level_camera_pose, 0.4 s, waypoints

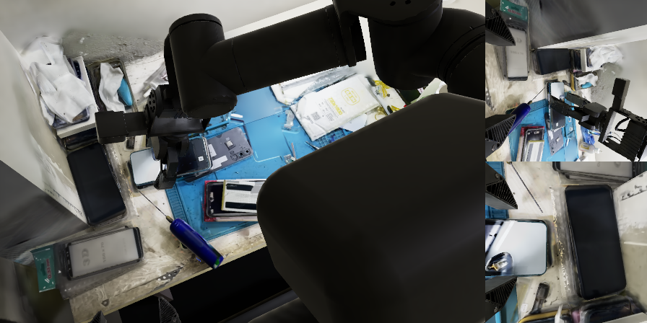R -175 834 321, -33 94 -8, -25 0 97, 83. L -162 692 39, -20 50 84, 97 0 23, 85. Camera 862, 0 93 36, 100 0 0
R456709330467594492475500597083 L459673260480550584597500523085

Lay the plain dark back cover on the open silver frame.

R458702330467594491474500597084
